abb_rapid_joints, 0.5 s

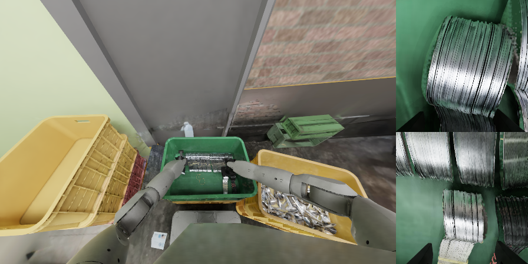R joints -37 -38 88 76 -109 -34 -43, 434 -172 340, 1 0 -100, 11 -99 0, 51. L joints 18 19 -43 -51 61 31 -27, 556 208 279, 33 4 -94, 11 -99 -1, 56. Torso joints -501. Base. Camera 160 62 1285, 60 0 -80, 0 -100 0
T_ROB_R: MoveAbsJ [-36.9,-37.8,87.6,76.2,-108.8,-34.2,-42.7], vmax, fine, tool0;
T_ROB_R: g_MoveTo 51.2;
T_ROB_L: MoveAbsJ [17.6,19.3,-43.0,-51.4,61.5,30.8,-26.5], vmax, fine, tool0;
T_ROB_L: g_MoveTo 56.3;
Set_torso [-501.4];
Set_base [0.0,0.0,0.0];

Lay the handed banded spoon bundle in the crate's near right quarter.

T_ROB_R: g_MoveTo 52.4;
T_ROB_L: MoveAbsJ [17.6,19.0,-43.1,-51.2,61.5,30.7,-26.3], vmax, fine, tool0;
T_ROB_L: g_MoveTo 56.4;
